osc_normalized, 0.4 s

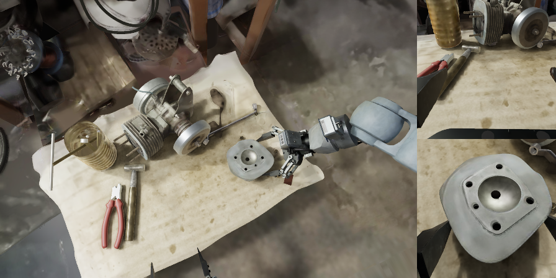R 668 -96 39, 25 69 -68, 94 -34 0, 95. L 546 202 121, 96 -15 -23, -16 -99 -2, 101. Camera 551 120 767, 30 -15 -94, -44 -90 0

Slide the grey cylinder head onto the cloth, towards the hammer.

[-0.139, 0.346, -0.006, 0.000, 0.000, 0.000, -0.86, 0.000, 0.000, 0.000, 0.000, 0.000, 0.000, -1.00]
